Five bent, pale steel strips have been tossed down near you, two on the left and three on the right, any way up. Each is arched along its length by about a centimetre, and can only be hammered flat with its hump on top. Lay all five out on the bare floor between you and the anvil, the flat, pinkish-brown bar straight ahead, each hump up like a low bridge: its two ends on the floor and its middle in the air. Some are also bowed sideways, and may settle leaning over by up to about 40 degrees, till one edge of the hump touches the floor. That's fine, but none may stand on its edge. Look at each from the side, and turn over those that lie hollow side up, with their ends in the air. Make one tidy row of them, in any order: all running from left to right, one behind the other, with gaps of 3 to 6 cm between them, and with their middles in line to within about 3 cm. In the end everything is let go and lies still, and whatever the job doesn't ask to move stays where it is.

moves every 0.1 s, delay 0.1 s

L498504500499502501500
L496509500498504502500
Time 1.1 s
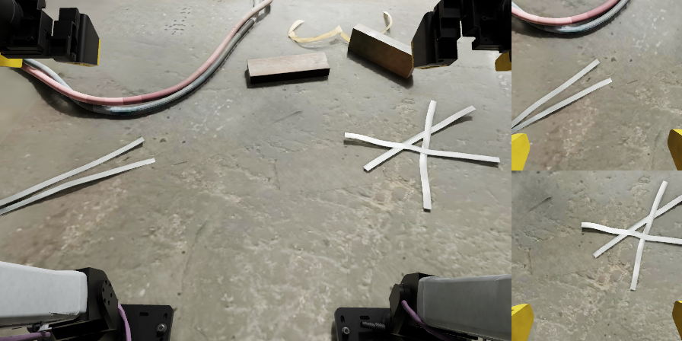C555 R563566336498589546600503498094 L430567342503589545600498497095

L489528499495514505500
L482545498491522507500
L475559498490531508460
L474563500491538507460
L474566503493543505460
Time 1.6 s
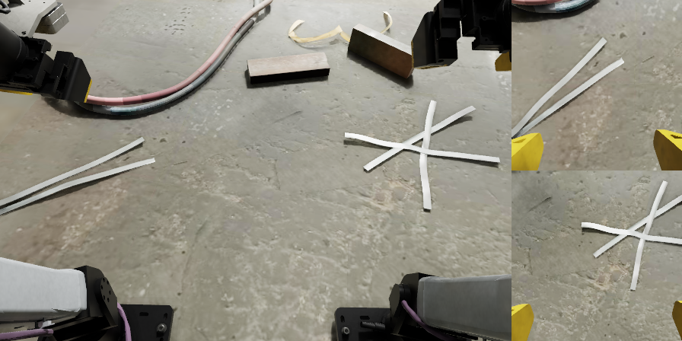C555 R563566336498589546600503498094 L421585339505595531597503475056

L475567504495546503477
L476566504498547500487
L476566504501548498500
L476565504504547495500
L477565503506546494500
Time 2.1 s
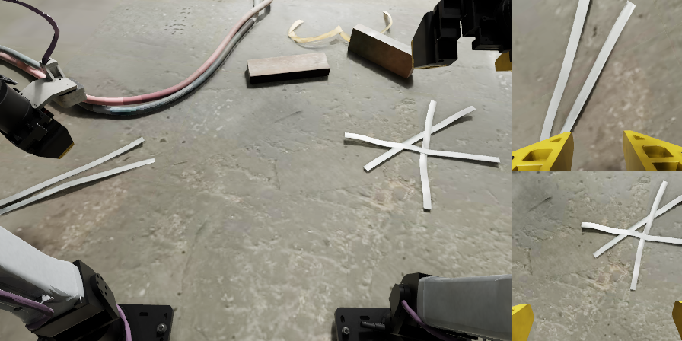C555 R563566336498589546600503498094 L408614339518597515573497432033

L482556503507540493500
L488546502508535493500
L496530503508525494500
L502519502506516495500
L507512500504509495500
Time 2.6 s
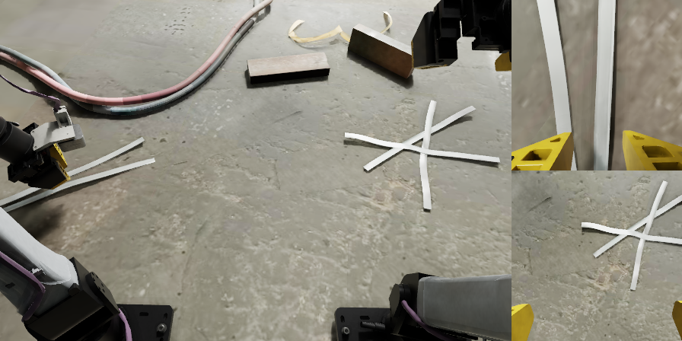C555 R563566336498589546600503498094 L400633340527596512543500410033

L509510498502505495500
L510508496500503494500
L510505495499502494500
L510503495499501494500
L510502494499500494500
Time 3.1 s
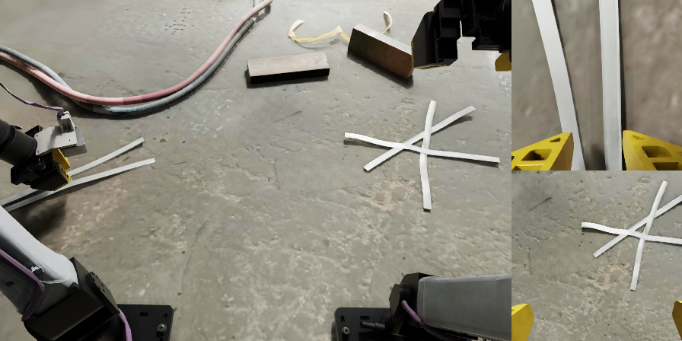C555 R563566336498589546600503498094 L400635341526595514539503408033

L510502494498500494500
L511502493498500493500
L509501494498500494500
L508501494498500495500
L506501495498500497500
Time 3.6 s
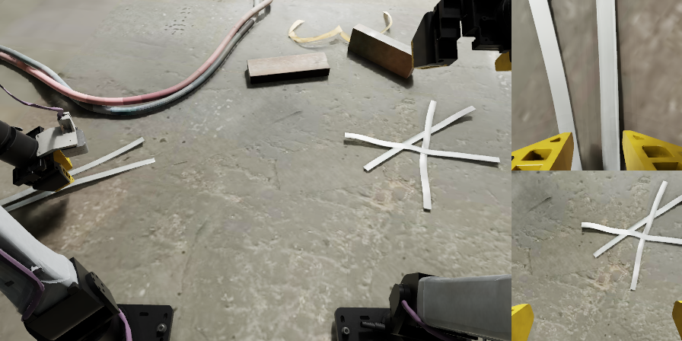C555 R563566336498589546600503498094 L401635341530594514539501408033

L504500496
L502500498
hold
hold
hold
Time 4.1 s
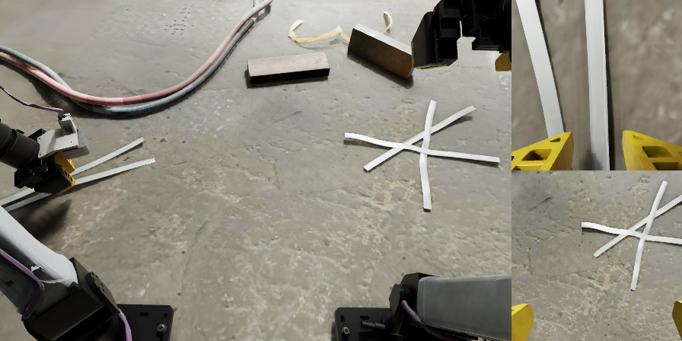C555 R563566336498589546600503498094 L403635340532594513539499408033

R502504501499503501500 L500502500
R505508503498506501500 L501504500
R515526509494520504500 L500509500
R524542515491532507500 L499513501
R535557523490545507460 L497514504
R542562528491553506460 L496514505
R546562531494558503465 L495510506502500502500
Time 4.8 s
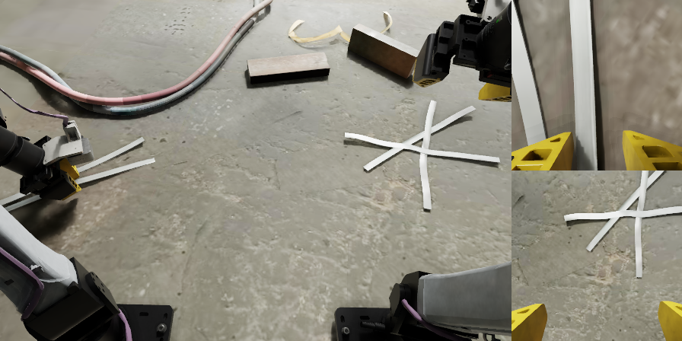C555 R570583339504595531592508462055 L404639338533594511539496408033

R548561532495561501485 L495507506503500502500
R549561532498562498492 L496504506502500502500
R549562530499562495500 L496502505502500502500
R548563528500562492500 L496502505502501502500
R549562527500561490500 L496502505502500502500
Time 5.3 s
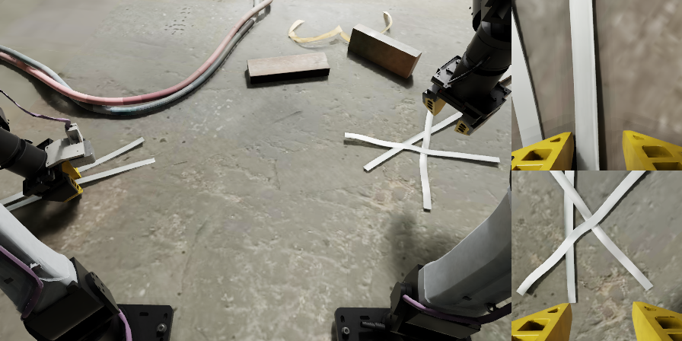C555 R585610350519598509544500410041 L404641338533594511539497408033

R546556524502557488500 L496502505502500502467
R544547524503552486500 L496503505502500502467
R534526518505538487500 L498503502501500501488
R525511512505526489500 L498503502501500501488
R516500504503515492500 L498502502501500501488
